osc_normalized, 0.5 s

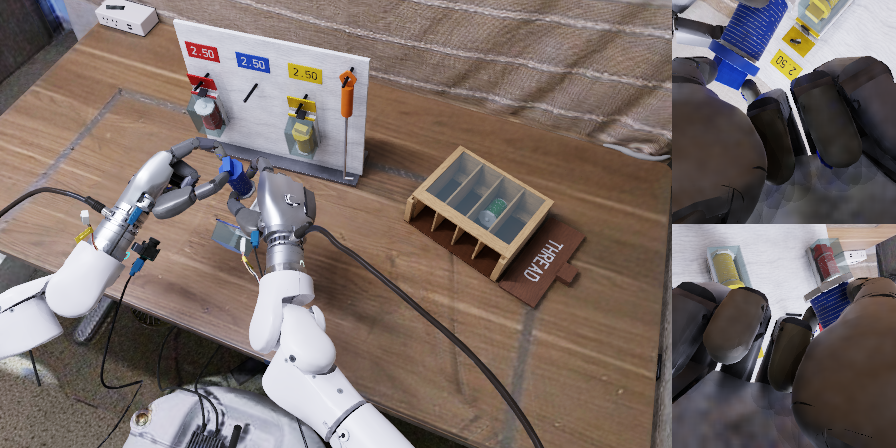R 529 -7 206, 34 82 -46, -94 28 -19, 29, tips -14 -148 235, -11 -183 235, 4 -138 136, 28 -137 128, 37 -151 114. L 518 10 262, 51 -84 -20, 86 50 9, 23, tips -53 152 220, -52 183 221, -24 140 125, -1 144 121, 16 150 113. Camera 84 -330 901, 52 18 -84, 33 -94 0

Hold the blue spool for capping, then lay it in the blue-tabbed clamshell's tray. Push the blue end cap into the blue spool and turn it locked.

[0.004, -0.002, -0.020, 0.002, -0.003, -0.005, 1.00, 0.000, 0.000, 0.000, 0.000, 0.000, 0.000, 0.000, 0.000, 0.000, 0.000, 0.000, 0.000, 0.000, 0.000, 0.000, -0.002, 0.008, 0.014, -0.005, 0.005, 0.008, 1.00, 0.000, 0.000, 0.000, 0.000, 0.000, 0.000, 0.000, 0.000, 0.000, 0.000, 0.000, 0.000, 0.000, 0.000, 0.000]
